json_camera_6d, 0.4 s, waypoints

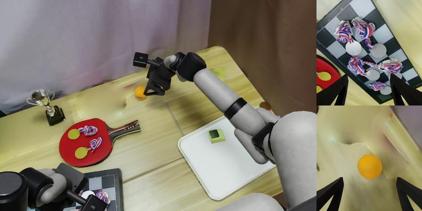R -34 -71 941, -57 38 73, 12 -83 54, 70. L -212 226 653, -1 54 84, -45 75 -49, 57. Camera 825, 0 -54 -84
{"right": {"position": [-0.034, -0.071, 0.941], "rotation": [-0.814, -0.394, -0.427, 0.123, -0.835, 0.537], "gripper": 0.070}, "left": {"position": [-0.212, 0.226, 0.653], "rotation": [0.893, 0.382, -0.237, -0.450, 0.748, -0.489], "gripper": 0.057}}

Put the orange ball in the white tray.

{"right": {"position": [-0.058, -0.047, 0.983], "rotation": [-0.813, -0.397, -0.426, 0.121, -0.831, 0.544], "gripper": 0.071}, "left": {"position": [-0.212, 0.226, 0.653], "rotation": [0.894, 0.382, -0.236, -0.448, 0.747, -0.490], "gripper": 0.058}}
